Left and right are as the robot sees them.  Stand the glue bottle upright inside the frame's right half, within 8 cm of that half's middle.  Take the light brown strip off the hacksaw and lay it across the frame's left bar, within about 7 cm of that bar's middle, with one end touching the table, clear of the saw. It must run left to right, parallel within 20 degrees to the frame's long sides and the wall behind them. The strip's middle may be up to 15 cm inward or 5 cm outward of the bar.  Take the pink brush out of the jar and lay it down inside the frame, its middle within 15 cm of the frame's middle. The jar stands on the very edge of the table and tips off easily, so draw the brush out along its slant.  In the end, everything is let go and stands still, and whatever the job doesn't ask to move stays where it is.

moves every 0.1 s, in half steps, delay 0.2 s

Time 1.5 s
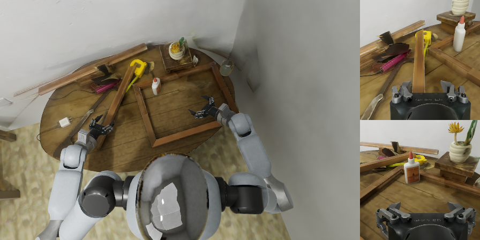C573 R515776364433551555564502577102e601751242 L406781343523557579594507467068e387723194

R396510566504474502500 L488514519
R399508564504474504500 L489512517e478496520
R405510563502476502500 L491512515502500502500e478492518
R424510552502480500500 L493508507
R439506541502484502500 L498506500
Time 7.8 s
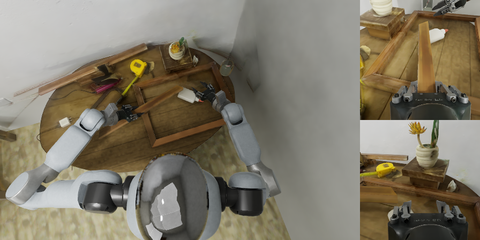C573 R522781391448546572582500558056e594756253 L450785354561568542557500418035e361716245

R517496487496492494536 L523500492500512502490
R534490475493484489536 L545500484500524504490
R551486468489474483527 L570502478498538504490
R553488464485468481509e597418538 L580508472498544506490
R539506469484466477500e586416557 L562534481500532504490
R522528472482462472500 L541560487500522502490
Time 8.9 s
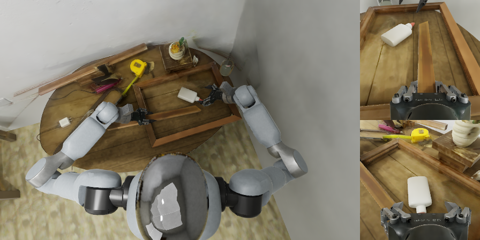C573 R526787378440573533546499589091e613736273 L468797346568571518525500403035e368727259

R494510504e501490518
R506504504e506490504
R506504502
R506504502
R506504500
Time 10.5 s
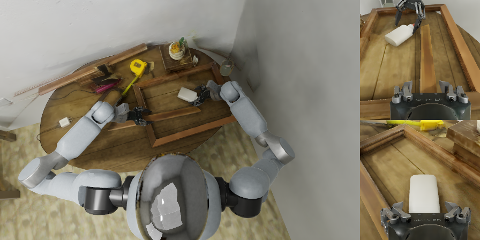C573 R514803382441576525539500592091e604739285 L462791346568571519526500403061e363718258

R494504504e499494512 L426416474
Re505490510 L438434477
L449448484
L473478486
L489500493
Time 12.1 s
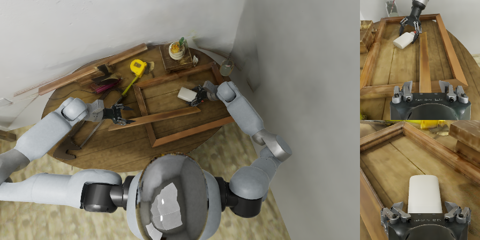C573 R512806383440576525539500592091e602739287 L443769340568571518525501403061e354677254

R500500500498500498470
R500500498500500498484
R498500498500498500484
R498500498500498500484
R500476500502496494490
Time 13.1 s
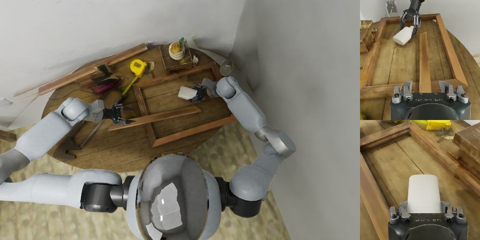C573 R513796383446581523529492595069e605733291 L443769340568571518526501403061e354677254

R526470502525462464490
R526480504525462464490
R532492503523464464490
R528490502525462464490
R530490502525462464490
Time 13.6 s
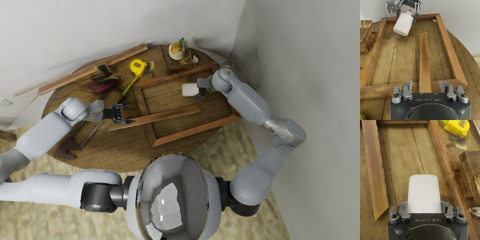C573 R519785384465589528493468594069e609719300 L443769340568571518526501403061e354677254

R530492500523462464490
R530492502523464464490e506482502
R530492502525464464490e508486501
R524492498523462466490
R528494496523462464490
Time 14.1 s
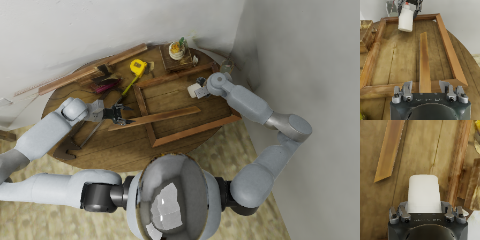C573 R528783386484590540451458577069e611711302 L443769340568571518526501403061e354677254

R530490502525464464490
R528494500523464464490
R528494500523462464490
R528494500523462464490
R530494500523464464490
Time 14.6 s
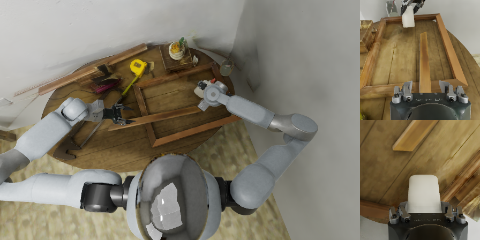C573 R535782387498583556418467546069e615706301 L443769340568571518526501403061e354677254

R528494500523464464490
R528498498523464464490e522496474
R530504498523464466490e522500470
R521544494514476477490
R517578491505486484490
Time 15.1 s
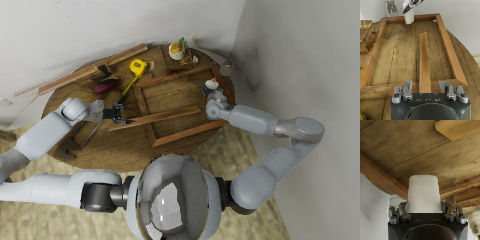C573 R543780389501568573401491510069e619703298 L443769340568571518526501403061e354677254

R508574495501494492490
R506554498
R500524502
R502510500e498512494
R502506498
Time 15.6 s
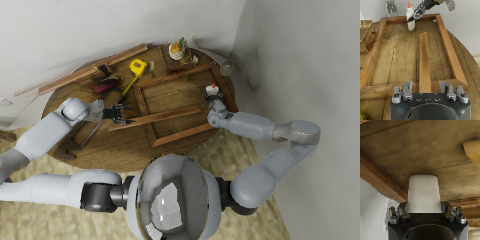C573 R545793388501564577400500500069e619706296 L443769340568571518526501403061e354677254

R502506498
R502506496
R502506496
R502506498
R502506498
R502504496500500500521
R502502494500500500521
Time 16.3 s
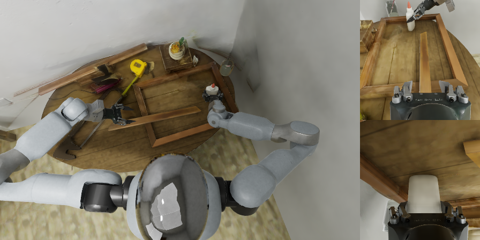C573 R545793388501564577400500500069e619708295 L443769340568571518526501403061e354677254

R502482472500500500517
R498456456500500500505
R495430433500500506500
R496414419501502512500
R510430451497508532500
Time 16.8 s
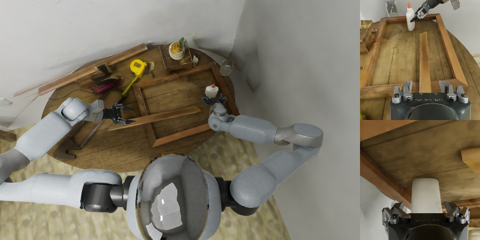C573 R547790381501565576400501501088e622706291 L443769340568571518526501403061e354677254

R517454483494512550500
R541464515496518552500e544468405
R541470517494516552500e533472412
R547476518494518554500
R551478520494518552500
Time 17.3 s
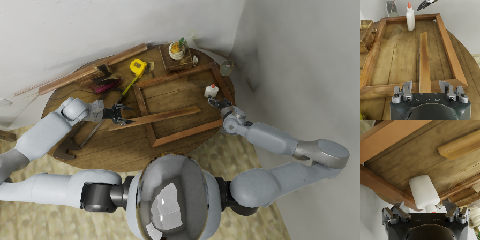C573 R550779372484568572407466511088e632697273 L443769340568571518526501403061e354677254

R549480518492518552500
R547480518492518552500
R549482520492518550500
R549484518492516550500
R549482518492516552500
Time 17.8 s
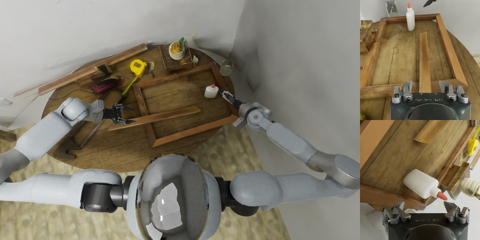C573 R558775375461560570437428528088e637690258 L443769340568571518526501403061e354677254

R549484516492518552500
R549486516492518550500
R545488514490516549500
R545490514490516551500
R545492514490516551500
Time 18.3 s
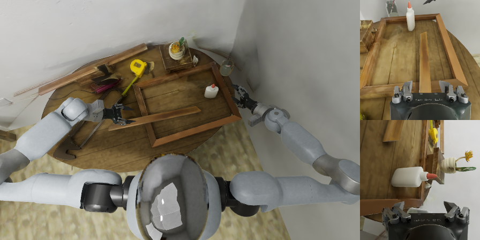C573 R568770378446543572483410541088e637689254 L443769340568571518526501403061e354677254

R541494511490516551500
R541492513490516551500e496528504
R531494519490514551500e493538509
R522492528492516552500
R499494542490516551500
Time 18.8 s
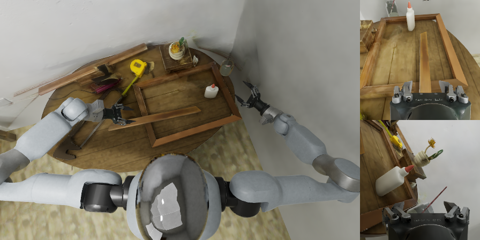C573 R577767381440522577533419548088e637693256 L443769340568571518526501403061e354677254

R480494553490514553500
R463494559492512552500
R461496561492512548500
R466494549495508538500e476560522
R473492540496506530500e477556510
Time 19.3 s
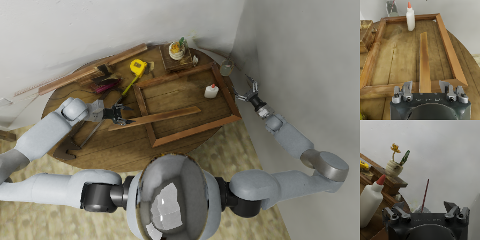C573 R576765393446501584572449547088e633705263 L443769340568571518526501403061e354677254

R490494523499506516500
R493494507
R500494502
R498494504
R498494504
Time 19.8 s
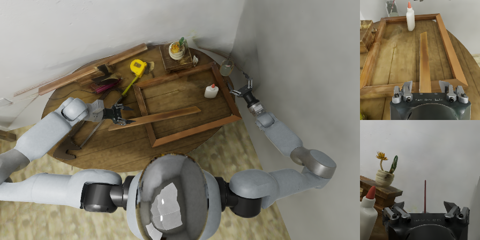C573 R572765399451495587582464545088e629713266 L443769340568571518526501403061e354677254

R498494502
R498494502
R498496502
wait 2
R488496521500500500460
R479498542500500500460
R473496556502500500460
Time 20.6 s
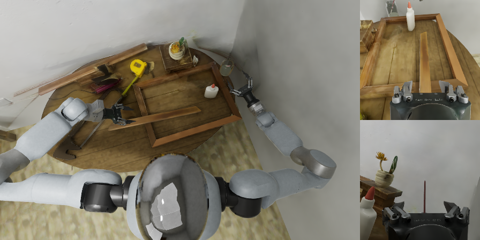C573 R571765400450495587582463545083e629714267 L443769340568571518526501403061e354677254

R475498560500500500478e470544526
R482498551500502500490e473542516
R491498537
R497506516
R500504506
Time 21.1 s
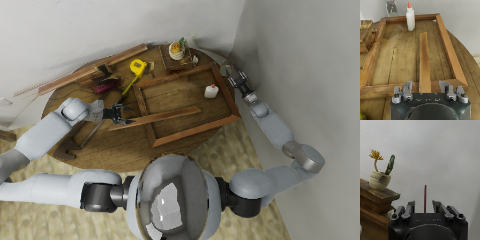C573 R565764412450494587582463544038e624721272 L443769340568571518526501403061e354677254

hold
hold
hold
hold
R504500502500500500462
R506498502500500500462
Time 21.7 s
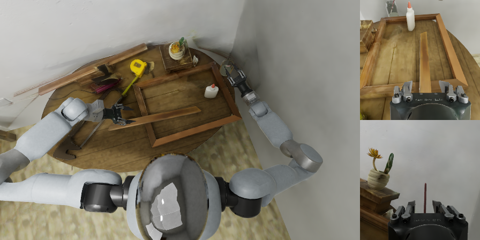C573 R565764413451494587582463544038e623722273 L443769340568571518526501403061e354677254

R504496502500500500473
R502498500500500500493
hold
hold
hold
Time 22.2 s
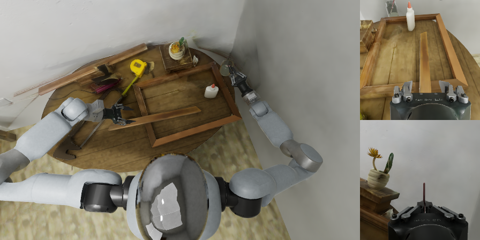C573 R565764414451495587582463544003e623722273 L443769340568571518526501403061e354677254

hold
R499480490
R496460480
R491432463e528474452
R486416453e533466442
R483396442
R481388438
R461410437501494492497
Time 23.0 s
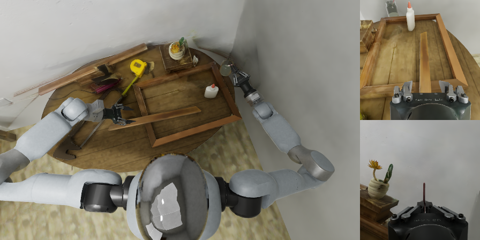C573 R565750407451495587582463544003e629715265 L443769340568571518526501403061e354677254

R443434439497490484497
R415494453495486467497
R400534470494482455497
R390562475492480453497e486538523
R389564477492480453497e481550533
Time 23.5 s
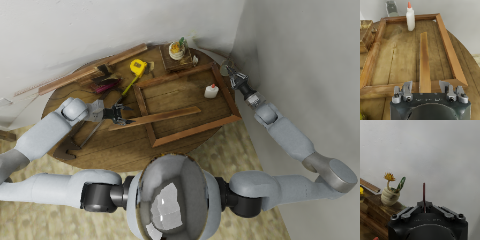C573 R553738394446507584571450550003e635702257 L443769340568571518526501403061e354677254

R389562479492482455497
R389560479492482453497
R387562477492480453497
R385562477492480453497
R387564479492480453497
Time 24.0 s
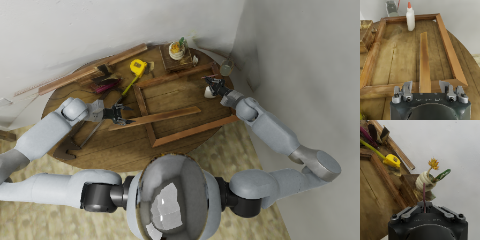C573 R528756389445540573534431564003e629713269 L443769340568571518526501403061e354677254

R383564477492478453497e427544607
R387566479492480453497e413536613
R389566479490482453497
R397572482490480451497
R407574485492480449497
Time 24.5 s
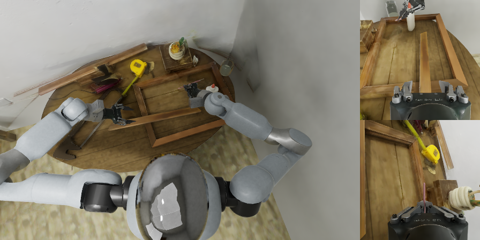C573 R502774384458568560492431572003e611722293 L443769340568571518526501403061e354677254

R431584486490482449497e366546564
R445590486488482453497
R478580498492484455497
R494572502493486459497e419500534
R502554504496490470497e439512513
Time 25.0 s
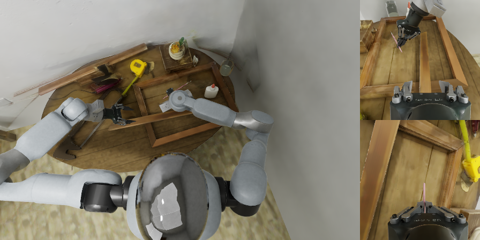C573 R484794380483586549452450572003e583728313 L443769340568571518526501403061e354677254

R500544498496494480497
R502526496497498490497
R500510500
hold
hold
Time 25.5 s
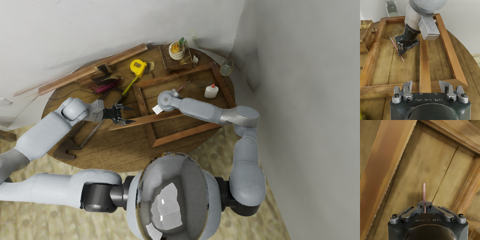C573 R484804381497589545439463570003e571728318 L443769340568571518526501403061e354677254

hold
hold
R500498498500498498521
R502498498500498498521
R501476492500500500517
R499456484500500500505
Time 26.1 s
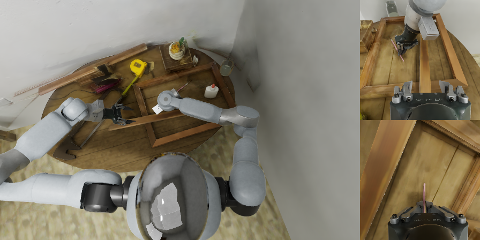C573 R484804381498589545439463570012e571728318 L443769340568571518526501403061e354677254

R510428473503502508500e541496489
R525414462505504516500e568504473
R544418449504508528500
R554422446505510535500
R554438450504508528500
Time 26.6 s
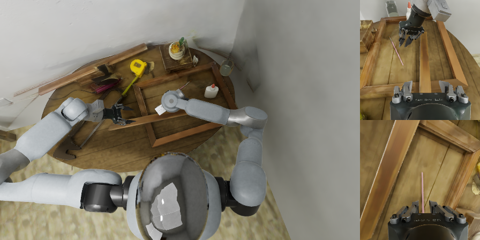C573 R489790375493588547444458571023e580727315 L443769340568571518526501403061e354677254

R540448457504506522500
R518472475503504514500e534520455
R505490490
hold
hold
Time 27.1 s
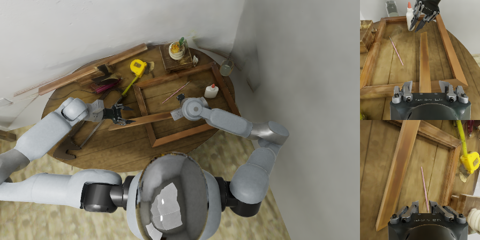C573 R498778366480584550457446573023e598730302 L443769340568571518526501403061e354677254

hold
hold
hold
hold
hold
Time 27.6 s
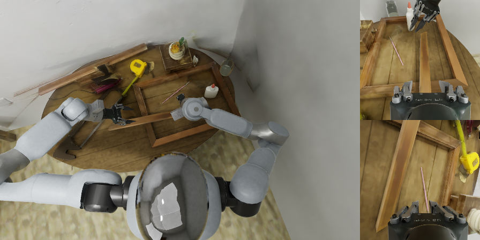C573 R498777366479584550457446572023e598730301 L443769340568571518526501403061e354677254

hold
hold
hold
hold
hold
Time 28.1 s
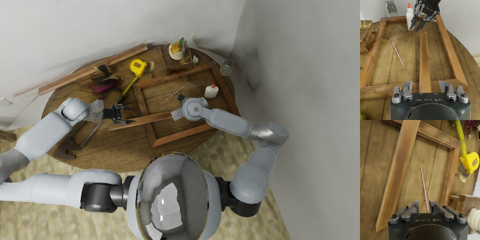C573 R498777366479584550458446572023e598730301 L443769340568571518526501403061e354677254

hold
hold
hold
hold
hold
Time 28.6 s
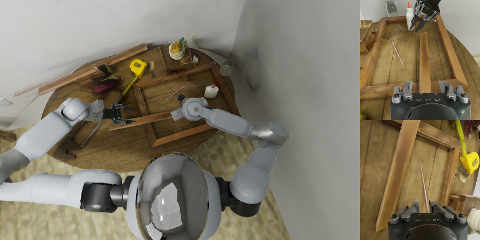C573 R498777366479584551458446572023e598730301 L443769340568571518526501403061e354677254

done
